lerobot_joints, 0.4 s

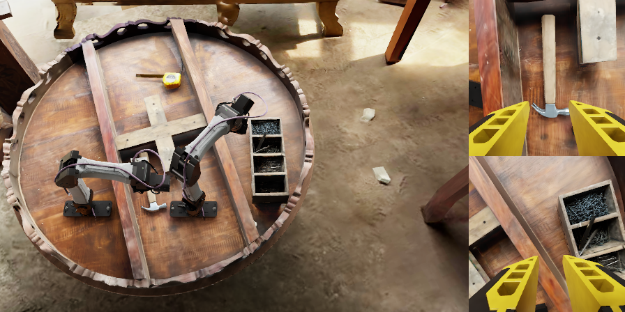R joints -37 87 86 -68 -11 -22, 285 -404 227, 39 -7 -92, -22 -97 -2, 30. L joints -90 96 79 -82 -24 -107, 67 -40 150, 40 15 -90, 27 -96 -4, 49. Camera -576 -398 1670, 45 0 -89, 0 -100 0
{"right_j1.pos": -37.3, "right_j2.pos": 86.8, "right_j3.pos": 85.6, "right_j4.pos": -67.7, "right_j5.pos": -10.6, "right_j6.pos": -22.1, "right_grip.pos": 32, "left_j1.pos": -89.7, "left_j2.pos": 96.5, "left_j3.pos": 78.7, "left_j4.pos": -81.5, "left_j5.pos": -23.6, "left_j6.pos": -106.8, "left_grip.pos": 52}

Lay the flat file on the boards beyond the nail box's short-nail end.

{"right_j1.pos": -46.7, "right_j2.pos": 101.1, "right_j3.pos": 87.3, "right_j4.pos": -55.1, "right_j5.pos": -11.2, "right_j6.pos": -25.9, "right_grip.pos": 31, "left_j1.pos": -67.8, "left_j2.pos": 66.8, "left_j3.pos": 62.6, "left_j4.pos": -82.5, "left_j5.pos": -26.0, "left_j6.pos": -75.0, "left_grip.pos": 53}
